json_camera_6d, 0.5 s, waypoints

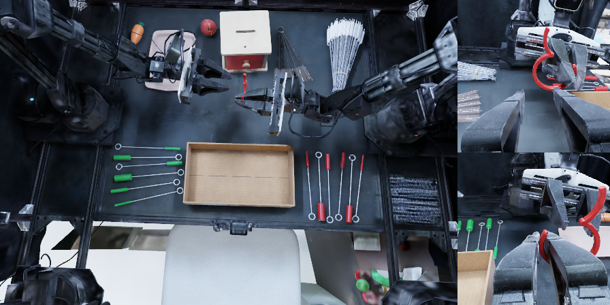R 25 -131 690, -99 -15 5, 15 -97 16, 2. L -6 -178 706, 99 15 -5, -16 91 -38, 28. Camera 831, -1 -25 -97
{"right": {"position": [0.025, -0.131, 0.690], "rotation": [-0.022, -0.168, -0.986, 0.153, -0.975, 0.163], "gripper": 0.002}, "left": {"position": [-0.006, -0.178, 0.706], "rotation": [0.011, -0.385, -0.923, -0.163, 0.910, -0.382], "gripper": 0.028}}

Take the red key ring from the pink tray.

{"right": {"position": [0.025, -0.131, 0.690], "rotation": [-0.021, -0.169, -0.985, 0.152, -0.975, 0.163], "gripper": 0.000}, "left": {"position": [0.045, -0.177, 0.697], "rotation": [-0.093, -0.325, -0.941, -0.173, 0.936, -0.306], "gripper": 0.029}}
